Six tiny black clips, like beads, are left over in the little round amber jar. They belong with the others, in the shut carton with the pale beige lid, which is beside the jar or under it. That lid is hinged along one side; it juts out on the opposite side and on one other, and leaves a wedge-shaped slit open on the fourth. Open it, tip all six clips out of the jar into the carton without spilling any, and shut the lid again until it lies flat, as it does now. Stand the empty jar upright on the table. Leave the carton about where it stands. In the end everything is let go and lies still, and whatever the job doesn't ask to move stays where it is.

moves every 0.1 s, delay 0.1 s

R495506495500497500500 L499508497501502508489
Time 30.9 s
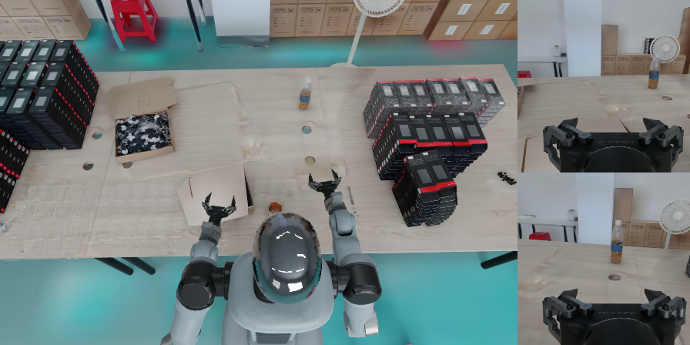C561 R565814426488529595599497514102e582805265 L455809397515525596599498485102e426785235

R491512490500494500500 L498516494501504516489
R488520486499492500500e527490490 L497522490500505518481
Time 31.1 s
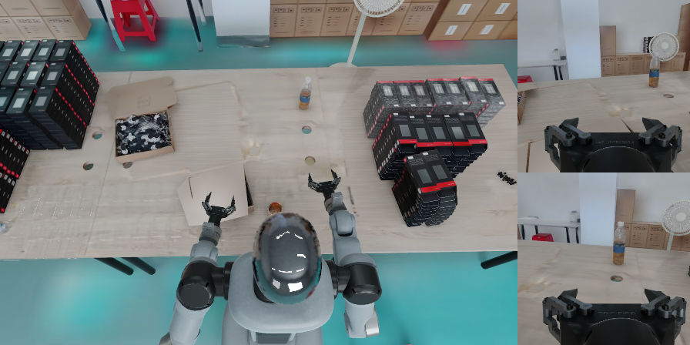C561 R563814425485528595599497517102e583804264 L455810396515524596598506483096e424785235

R487521484498491500500e530488491 L497521490501505518487
R485522482498490499500 L497521489501505519481
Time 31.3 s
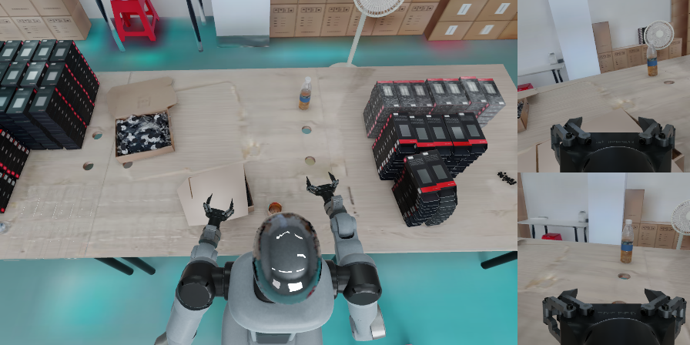C561 R561818422479528594597498522102e588802262 L454814395515526596596520480086e421782234

R483520481499490500500 L498521487500505518487
R483520480499490500500 L497518486500505518481
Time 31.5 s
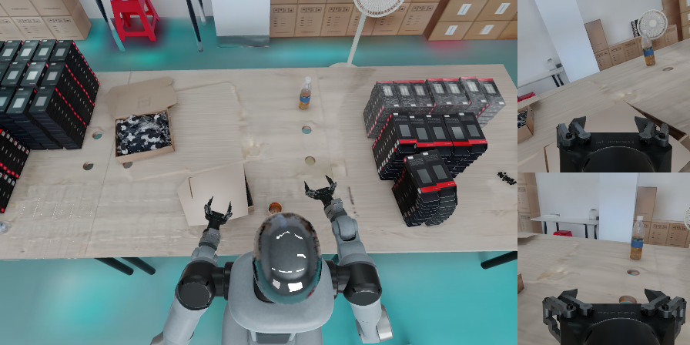C561 R557821419472529592596498529102e592800260 L453818392514527595591533477075e417780234

R483519480499490500500 L496517485501505518487
R482517480499490500500 L496517485501505518480
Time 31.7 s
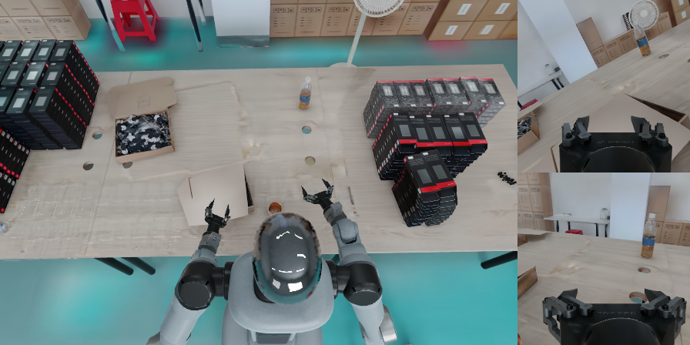C561 R554824415466529589593498536102e594799259 L452821390514528595585546474064e414777233

R482515479498489500500 L496517484500505518486
R482514478498489500500 L496515483500504518486
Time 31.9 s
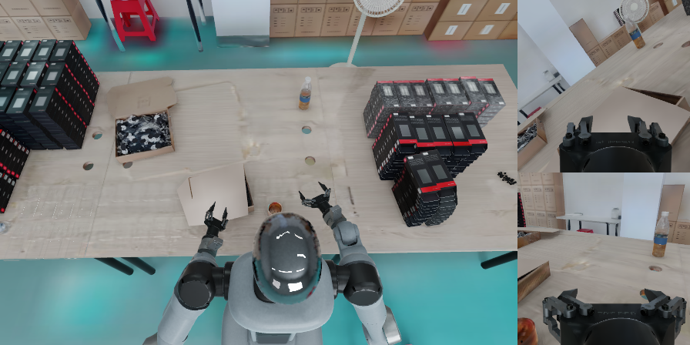C561 R550827411459529586590498543102e597797257 L451824387514528595577557472053e412775233

R482513479499490499500 L495515482501504519492
R481513479499490500500 L496516482501505518500
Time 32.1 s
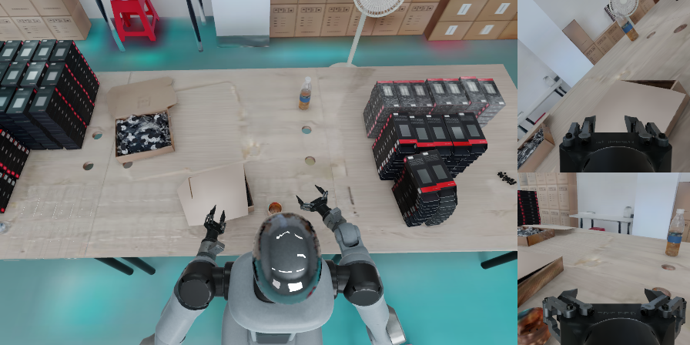C561 R546829407453530583587499550102e600796257 L450826384512529595568568471045e409772232

R481512479499490500500 L495517482500505518500
R482513479499490500500 L495517483500505519500
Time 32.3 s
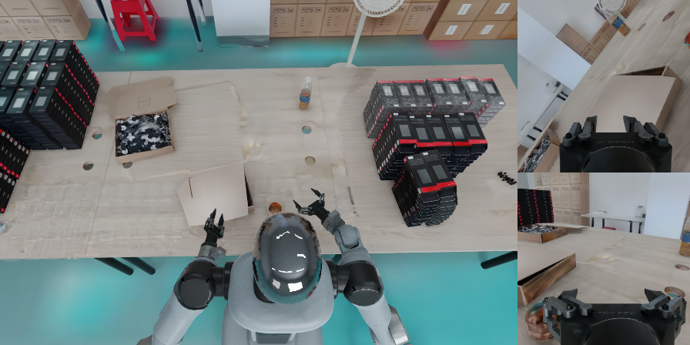C561 R542831403447530579583499556102e601794256 L448829381512529595557576469043e407769232

R481514478499490500500 L496516483500505519500
R482516479499490499500 L496517484500504518500
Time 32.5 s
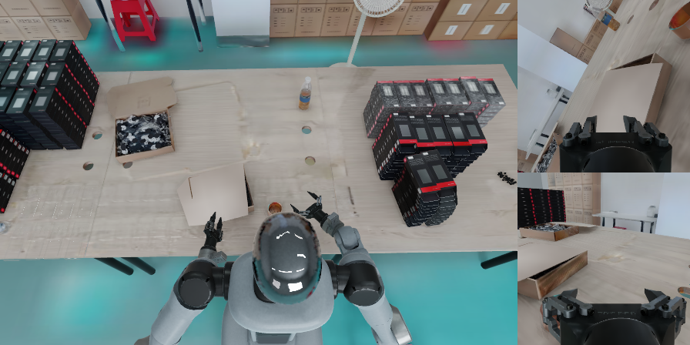C561 R538833399441530575579499562102e603793256 L447832377511530595544584468043e405767231

R482517480499490499500 L496517484500504518500
R490511488499494500500 L498512490500503510500
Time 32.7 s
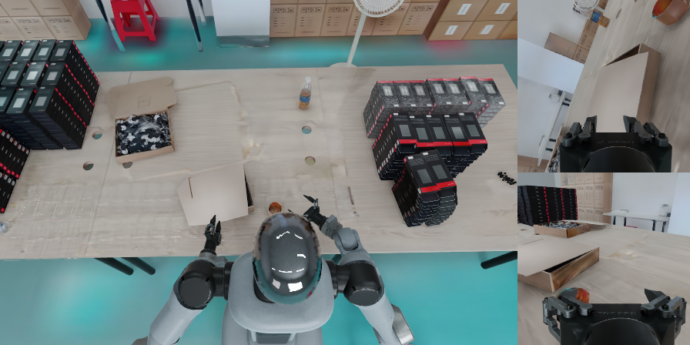C561 R534836395436530571574499567102e605793257 L446835375509531595531589468043e404766232

R492510491499495500500 L498511491500503509500
R490511490500494500500 L498511491501503512500
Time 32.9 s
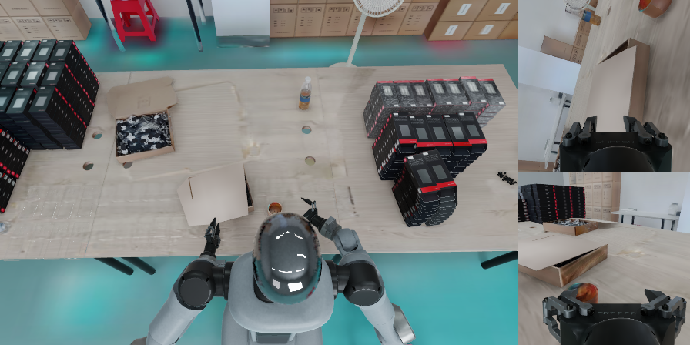C561 R532838392433531568571500570102e605793257 L446837373509531595524592467043e403765232

R490513489500494500500 L498513490500503511500
R495509493499496500500 L499508494500502506500
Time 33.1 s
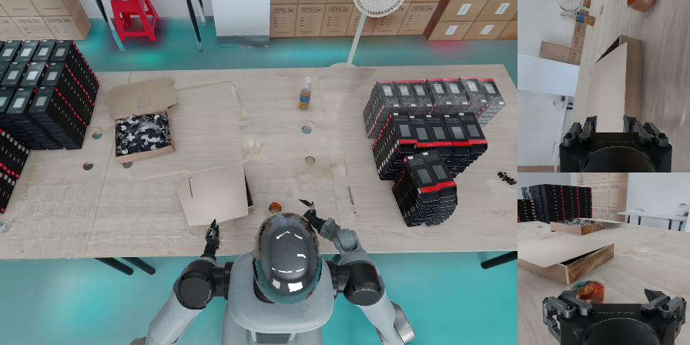C561 R529840390430530565568500573102e606793258 L445839371508531595515593468043e402765232

R497507495499497499500 L498506496500501505500
R496507496500497499500 L499507495500501506500
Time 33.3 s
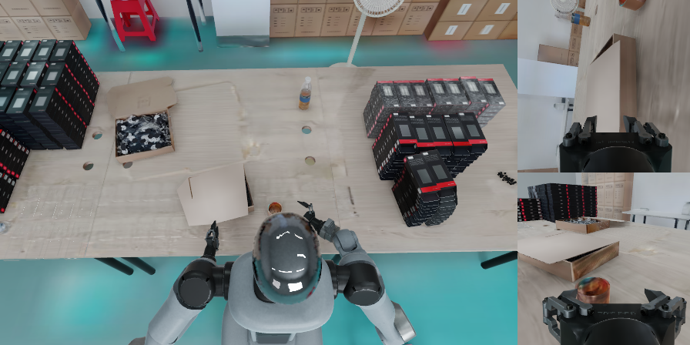C561 R528841389429531563566500575102e606793259 L445840370508531595511594468043e402765232

R495508495500497500500 L500507495500502506500
R496507496500497500500 L499505497500502505500
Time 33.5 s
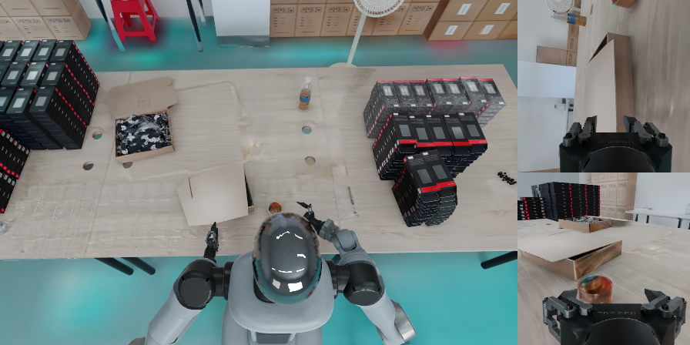C561 R527842388427531561565500576102e607793259 L444841369508532595506594468043e402765233

R497507496499497500500 L499504497500501505500
R497507496499497500500 L499505497500501505500
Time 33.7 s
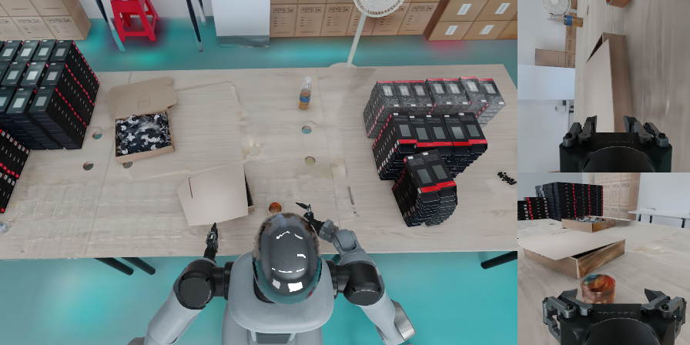C561 R526843387426531560563500578102e607793260 L444842369507532595503595468043e401765233

R497507496500497500500 L500506497500501504500
R498504497 L500504498e507502495
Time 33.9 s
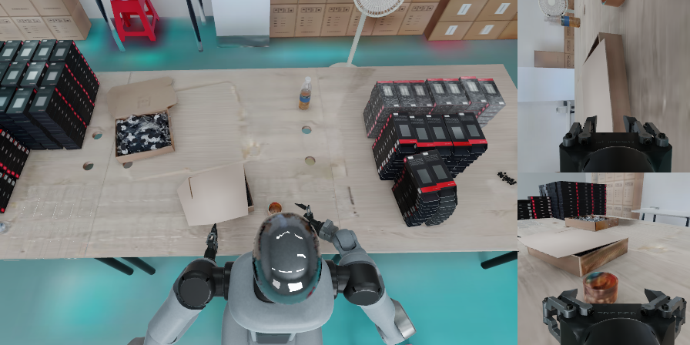C561 R526844387425531558561500579102e607793261 L444843368507532595499595468043e401765233

R500503499 Le507502495
hold
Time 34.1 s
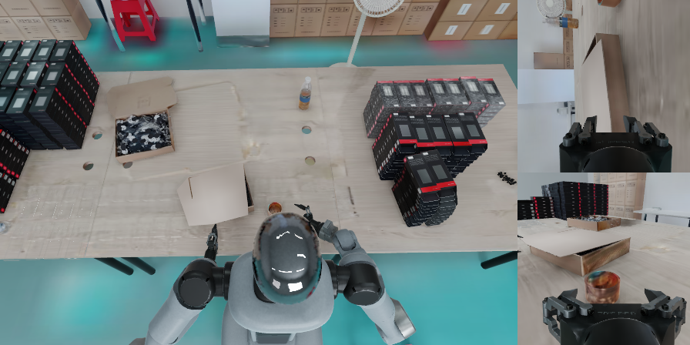C561 R525845386424531558561500579102e607793261 L444843368507532595498595468043e402765232

hold
hold
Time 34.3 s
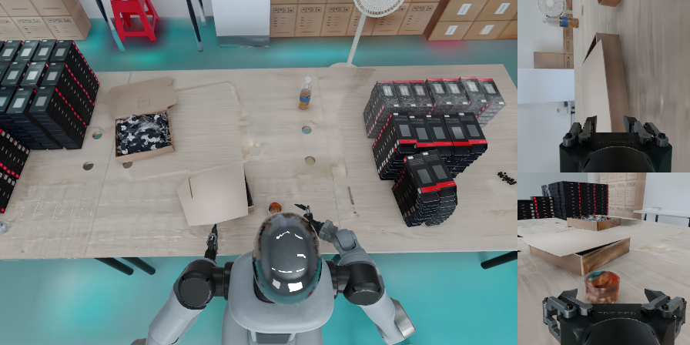C561 R525845386424531558561500580102e607793261 L444843368507532595498595468043e402765232

hold
R491507502500499499500 L495505507500504500500
R483513506500497500500 L490510514501508500500
R476517509500497501500 L489507525502506502500
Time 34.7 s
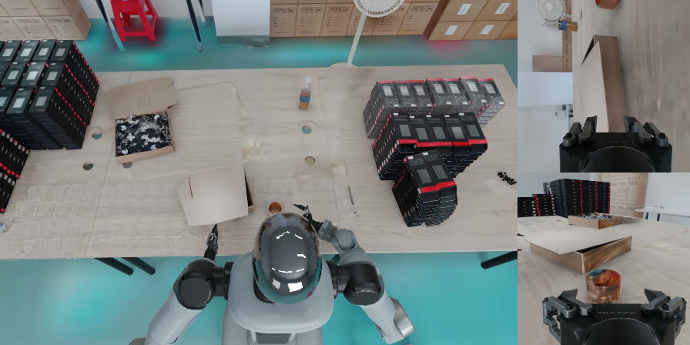C561 R523847387424531556559500580102e606794263 L444845369511532594498595468043e401765234

R475519511500496500500 L495504529501504501500
R473517512499497500500 L501490523500503500500
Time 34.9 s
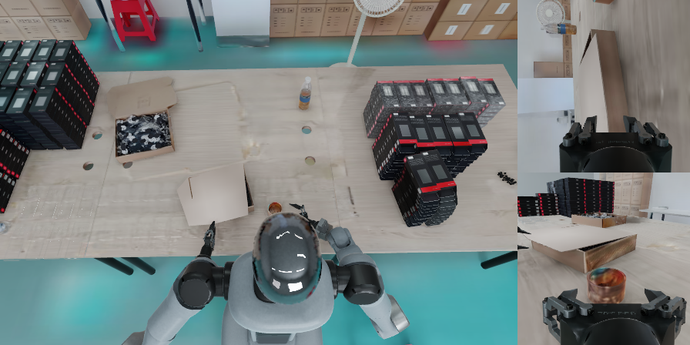C561 R519851389422531554557500582102e604797267 L442847374514531594495595469043e399767237

R474515515 L501482514499503500500
R478512513500500501492 L502473508
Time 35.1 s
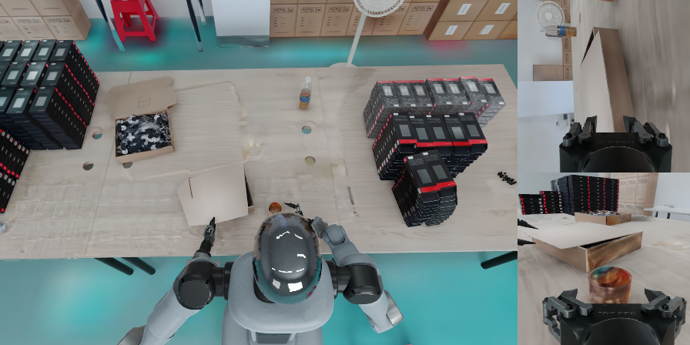C561 R514854391421532553556500583102e601800271 L441845378516532593495595468043e397767240

R483509510500500501492 L502471505500503499500
R492505506500500500460 L502468504499504499500
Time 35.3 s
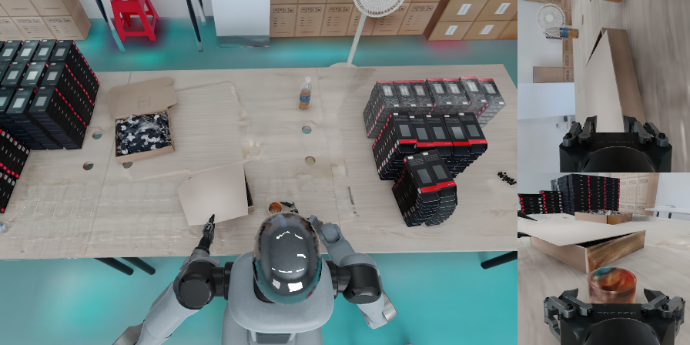C561 R509856393421531553555500583098e598802274 L441841379517533593495594467043e394765240

R496501503500500500462 L501464505499505500500
R499500501500500500473 L501461507499505500500
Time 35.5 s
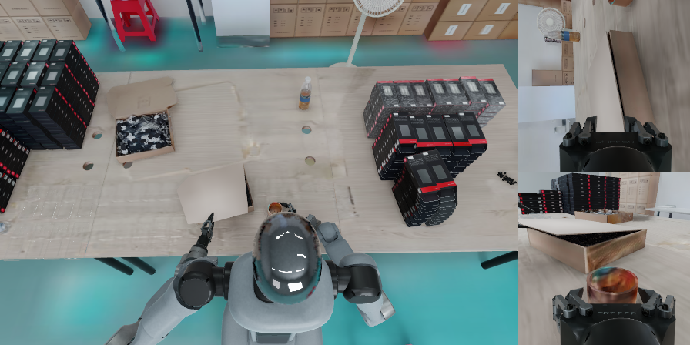C561 R508857394421531552555500583079e597802275 L441835379520535592494594466043e391760241

R499500500500500500487 L501462509499505499500
R499492501500500500487 L501462511499505499500
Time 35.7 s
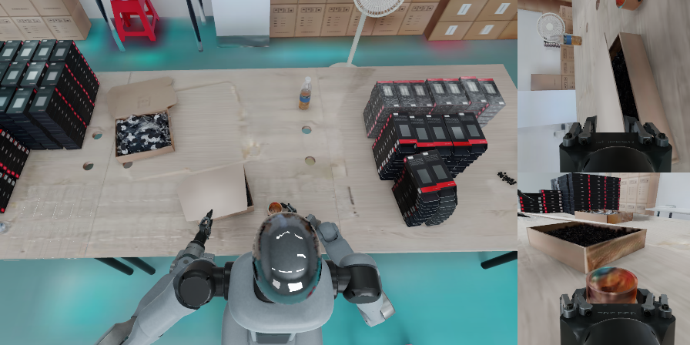C561 R508857395421531552555500583072e597802275 L441828380523536590493593464043e387754242

R498484501500499500487 L500464512499506500500
R494474504 L499464514499506500500
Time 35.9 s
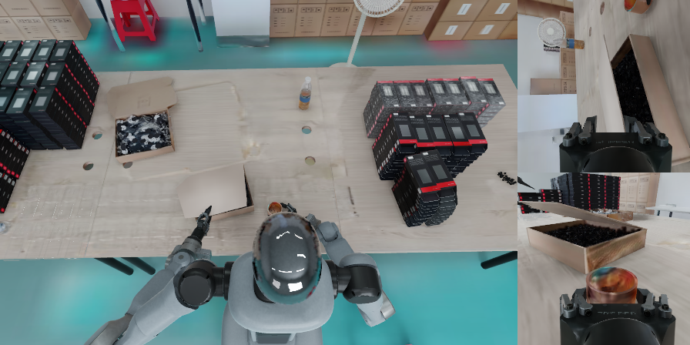C561 R508856394421532552555500584072e597802275 L441822382527538589493593463043e384750243

R491469507500499501490 L498465515499505500500
R485466510501498501490 L498466516499505500500
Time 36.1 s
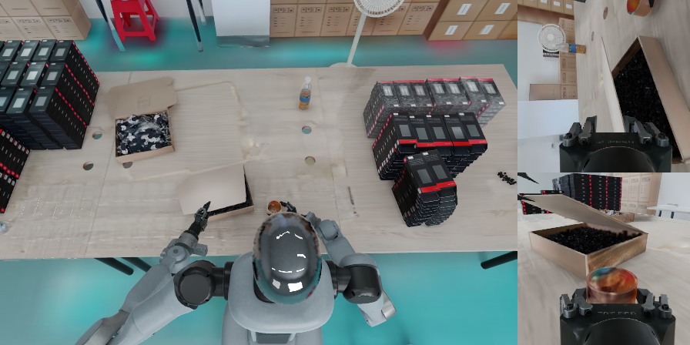C561 R507851395420532551554500584072e598802276 L440815385530539587491592462043e382746245

R483468513 L498467517498506500500
R478472514501498501490 L497468519498506500500
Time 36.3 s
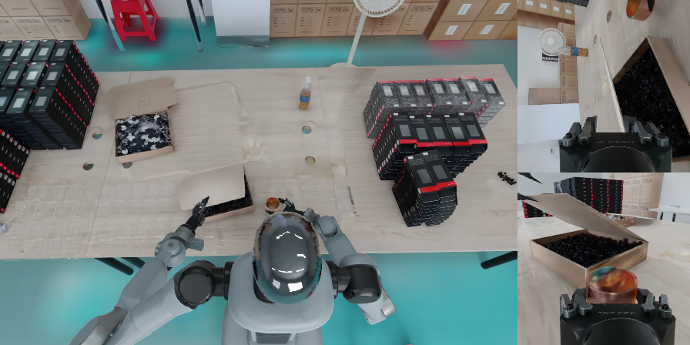C561 R504846397420532550553500585072e597802278 L439809388533541585490591460043e380744246

R475475514501497501490 L496469521499506500500
R474478516 L495471522499506500500
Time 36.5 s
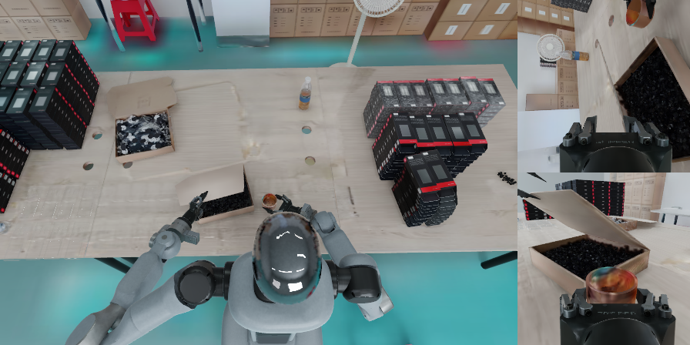C561 R500841400419532549552500586072e596803281 L439804391537542583489590459043e379742248

R473481517500498501490 L493472524499505501500
R473485516500498501490 L493475524499504501500
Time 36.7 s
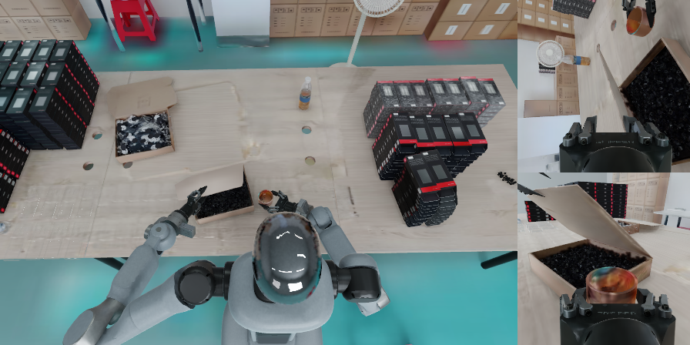C561 R495838403418532548550500586072e594805285 L438799395541544580488590457043e377742252

R478489514 L493480521499504501500
R482493511500499500490 L494484518500503501500
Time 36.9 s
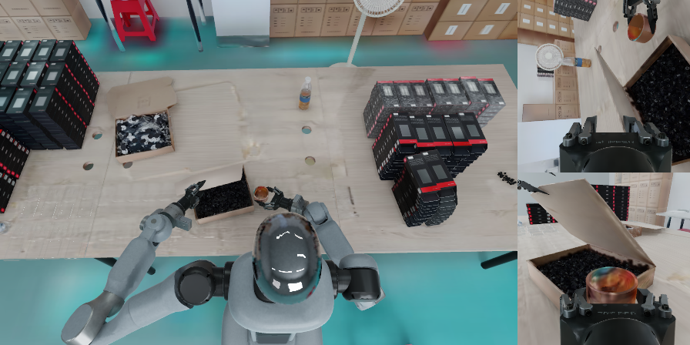C561 R490835406417532547549500587072e591806289 L437794400543545578486589457043e375741256

R489496507e500500513 L496490511
R491497506e502499512 L497493509500501500500
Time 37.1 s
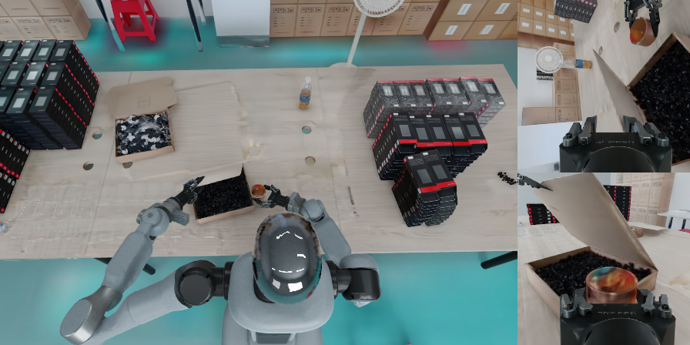C561 R487834408417532546549500587072e590806292 L436792402544545578485589457043e374740259

R492499505500499500490 L498493509499502500500
R491498506 L497491511
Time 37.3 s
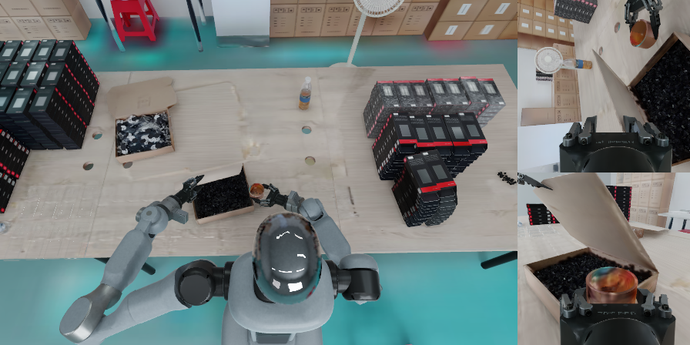C561 R486834409417532546548500587072e590806294 L436791404545546577485588456043e373740260

R491497505 L497492509500501500500
R492498504 L497493508
